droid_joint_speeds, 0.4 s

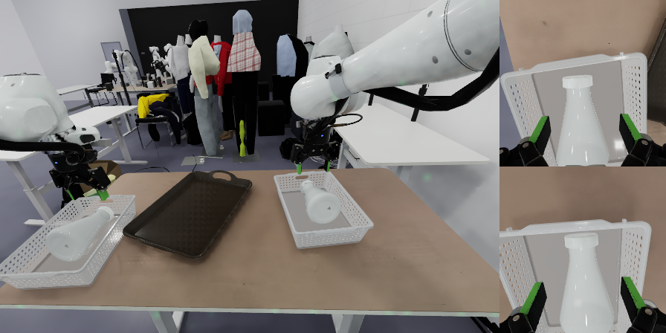R joints 11 19 8 -97 -3 118 14, 628 -215 115, 2 1 -100, 12 -99 0, 89. L joints -6 -7 13 -132 1 128 13, 498 469 118, 3 0 -100, -7 -100 0, 88. Camera -15 -41 496, 88 5 -48, 3 -100 -5

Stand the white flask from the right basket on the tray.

[0.00, 0.00, 0.00, 0.00, 0.00, 0.00, 0.00, 0.00, 0.02, 0.04, 0.02, 0.04, 0.00, -0.03, 0.01, 0.00]
